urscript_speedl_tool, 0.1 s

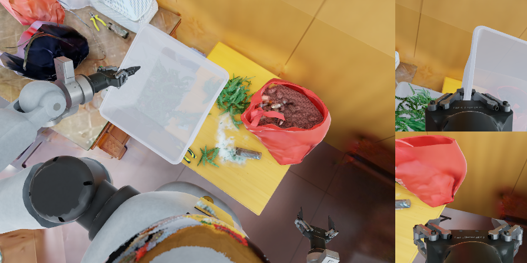R 437 1109 -18, 24 59 77, 96 -1 -29, 102. L -186 798 412, 62 52 59, 78 -37 -50, 8. Camera 1234, 0 97 25, 100 0 0

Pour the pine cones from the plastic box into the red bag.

speedl(in_tool([0.000, 0.000, 0.000, 0.00, 0.00, 0.00]), a=5) # right
rq_move(0) # right
speedl(in_tool([-0.080, -0.186, -0.170, 0.53, -0.05, -0.62]), a=5) # left
rq_move(255) # left
